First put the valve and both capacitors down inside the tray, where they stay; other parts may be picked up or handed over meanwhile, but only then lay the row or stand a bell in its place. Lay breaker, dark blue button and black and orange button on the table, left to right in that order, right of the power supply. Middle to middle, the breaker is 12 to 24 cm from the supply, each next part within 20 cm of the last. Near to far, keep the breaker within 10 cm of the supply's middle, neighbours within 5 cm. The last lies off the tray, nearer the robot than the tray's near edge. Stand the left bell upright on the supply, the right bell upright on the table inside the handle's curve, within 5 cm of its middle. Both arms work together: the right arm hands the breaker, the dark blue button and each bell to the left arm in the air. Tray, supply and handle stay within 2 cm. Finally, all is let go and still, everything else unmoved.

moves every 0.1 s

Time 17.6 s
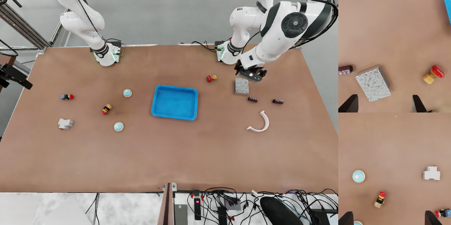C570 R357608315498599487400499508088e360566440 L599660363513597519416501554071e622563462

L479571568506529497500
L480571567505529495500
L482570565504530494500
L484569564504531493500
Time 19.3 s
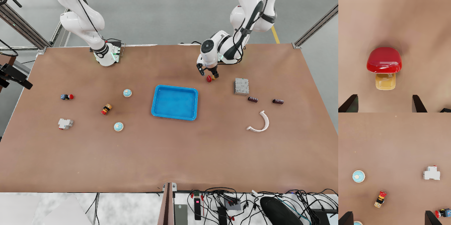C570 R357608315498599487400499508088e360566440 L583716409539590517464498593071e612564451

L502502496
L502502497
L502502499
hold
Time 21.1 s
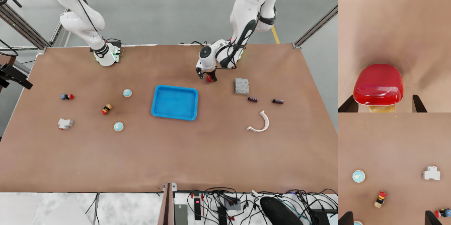C570 R357608315498599487400499508088e360566440 L585732410540591514466500594071e607568435

L496506493
L497502492
L497500492
L498500493
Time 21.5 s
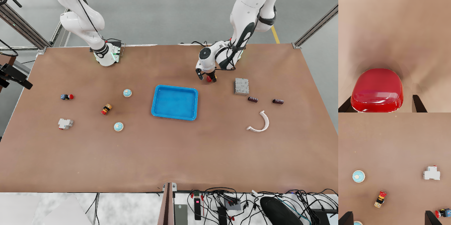C570 R357608315498599487400499508088e360566440 L584733410540591515466500594071e606569433

L498499493500499500460
L499498494500499500460
L499498496500499500460
L500498499501500499460
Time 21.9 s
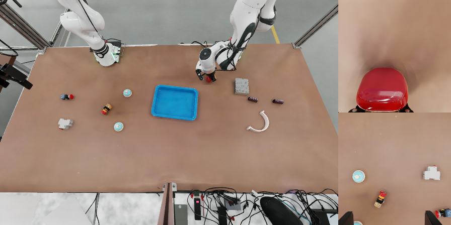C570 R357608315498599487400499508088e360566440 L584733408539591515465500594036e606569432

L500491501501500499464
L500484501501501499465
L500469501501501499465
L500455502501501499465
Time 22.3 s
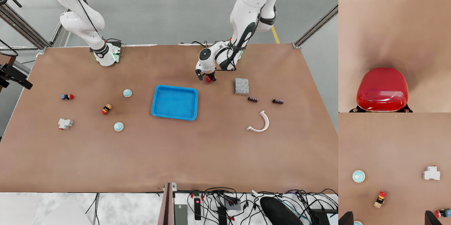C570 R357608315498599487400499508088e360566440 L583731408539591516464499593036e607568434

L492444494
L485439486
L465445471
L447454461
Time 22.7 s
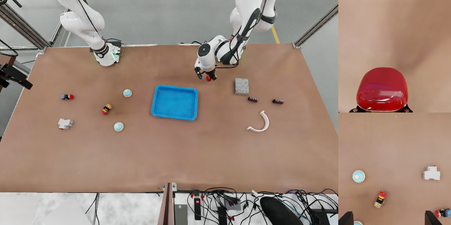C570 R357608315498599487400499508088e360566440 L578717400540591513465502594036e609566442

L431469453
L422482449504500501490
L418495447505500500490
L416504445505500498490
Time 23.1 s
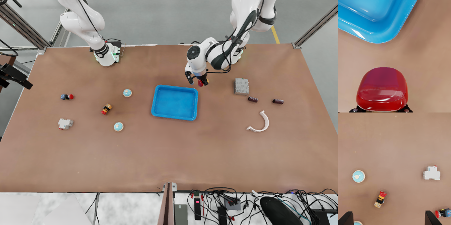C570 R357608315498599487400499508088e360566440 L558710382538592511465503594036e605570432

L416512445505500497490
L415515445505500497490
L425521453504500497490
L436525461503500498490
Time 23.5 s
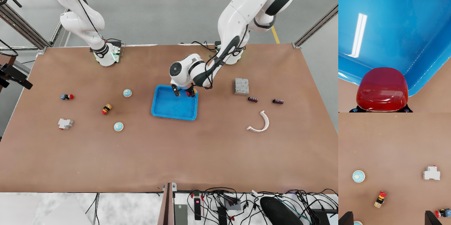C570 R357608315498599487400499508088e360566440 L537716365538592513465501594035e594584411

L456528478502500498490
L472528491502501498490
L483518501502501498490
L489509505
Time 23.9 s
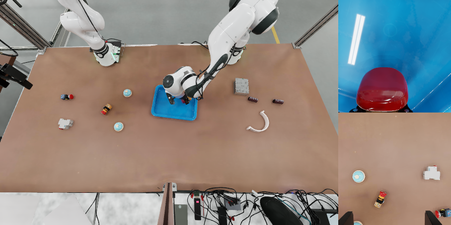C570 R357608315498599487400499508088e360566440 L530727359539591516464499593035e587596403

L490502505
L490499505
L489499505
L488502505
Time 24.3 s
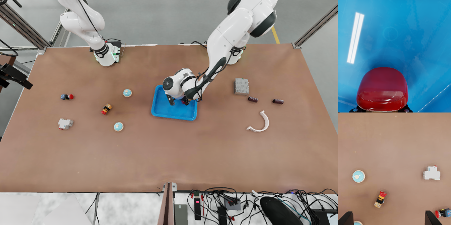C570 R357608315498599487400499508088e360566440 L531731359540590516463499593035e586598401

L488502505
L488501505
L488499505
L488499505
L488499505
L488499505
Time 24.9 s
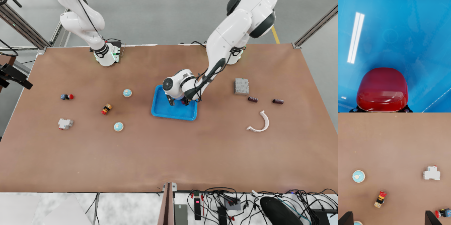C570 R357608315498599487400499508088e360566440 L531732359540590516464499593036e585599401

L488498505499502500526
L488498505499502500526
L489498505500502500526
L491498505500501500517
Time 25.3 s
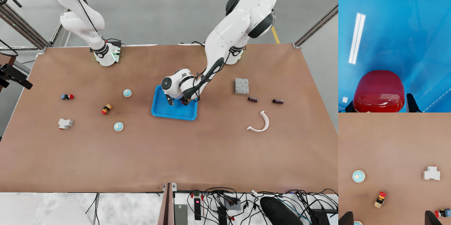C570 R357608315498599487400499508088e360566440 L529732360540590515465500594059e584600402

L494497503500501500505
L497496502
L500497502
L501497502
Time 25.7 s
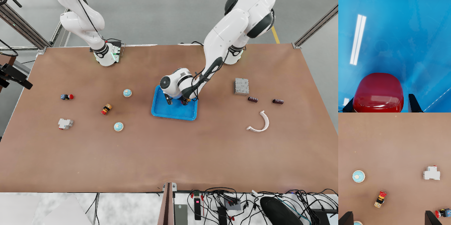C570 R357608315498599487400499508088e360566440 L527732360540591514465500594061e583600402

L502497502
L502497502
L502497502
L502497502
L502497502
L501498502
L501498501
L500498501
L500498501
L500498501
L500498501
L500498502
L500499502
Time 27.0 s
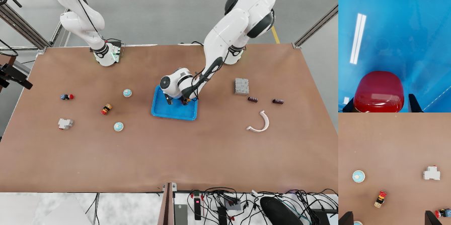C570 R357608315498599487400499508088e360566440 L528731360540590514465501594061e583600402

L500499502
L500500502
hold
hold
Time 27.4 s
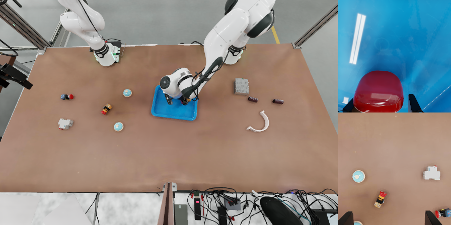C570 R357608315498599487400499508088e360566440 L527731360540590515465500594061e584599402

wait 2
L498493500
L495486499
L489474496
L484464494
L491462492500499501500
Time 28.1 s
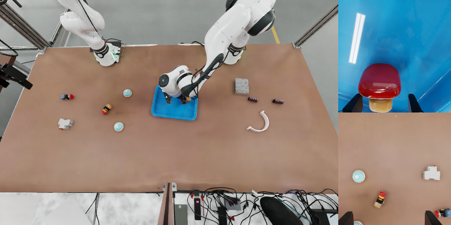C570 R357608315498599487400499508088e360566440 L525724360540590515465500594061e584597404

L501463492500497501500
L530472493499488502506
L556479495498479504506
L583488497496463506505
